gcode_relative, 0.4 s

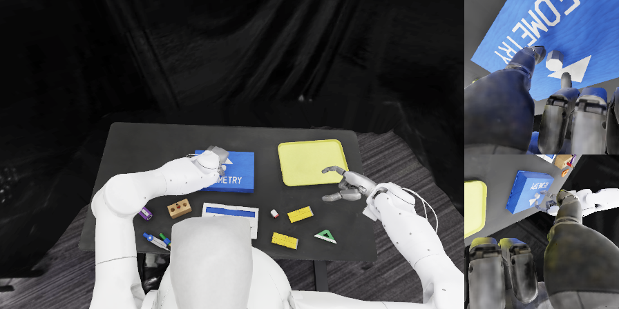R 388 -369 214, -3 72 -69, -95 20 25, 96, tips -59 -45 200, -61 -157 197, -22 -77 99, -3 -78 93, 16 -85 82. L 535 8 70, 0 0 -100, 100 -5 0, 39, tips -51 69 199, -52 118 198, -28 75 100, -8 77 94, 9 86 86. Camera 78 -28 1154, 43 -1 -90, -1 -100 0

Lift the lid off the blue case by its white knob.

T2 G91 G1 X0.6 Y-0.8 Z-4.5 A0.0 B0.0 C0.0 S38.5
